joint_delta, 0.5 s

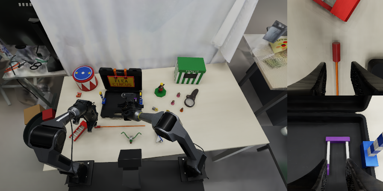R joints 49 127 -84 -60 43 101, 397 22 72, 69 -5 -72, -8 -100 0, 24. L joints -10 95 -50 1 49 -100, 265 251 76, 0 1 -100, 100 -2 0, 34. Camera -112 -33 950, 54 -3 -84, -5 -100 0

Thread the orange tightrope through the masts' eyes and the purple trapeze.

R510528466479514523501 L500500501500500500501
